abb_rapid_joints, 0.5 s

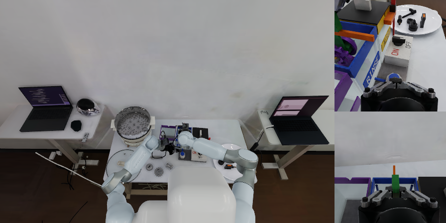R joints 11 63 -58 86 115 -11 66, 678 -82 214, 71 -6 -70, -9 -100 -1, 14. L joints 21 -66 18 -70 -5 25 58, 546 -46 99, 12 -69 -71, -99 -15 -2, 0. Camera -68 36 1339, 64 1 -77, 1 -100 -1
T_ROB_R: MoveAbsJ [11.2,62.9,-58.5,85.8,115.1,-10.8,66.4], vmax, fine, tool0;
T_ROB_R: g_MoveTo 14.0;
T_ROB_L: MoveAbsJ [21.4,-66.1,17.8,-70.2,-5.0,25.1,57.9], vmax, fine, tool0;
T_ROB_L: g_MoveTo 0.0;

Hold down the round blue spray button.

T_ROB_R: MoveAbsJ [10.2,63.2,-59.1,84.9,114.5,-10.3,65.6], vmax, fine, tool0;
T_ROB_R: g_MoveTo 0.2;
T_ROB_L: MoveAbsJ [21.8,-66.9,17.2,-69.2,-5.3,25.0,57.6], vmax, fine, tool0;
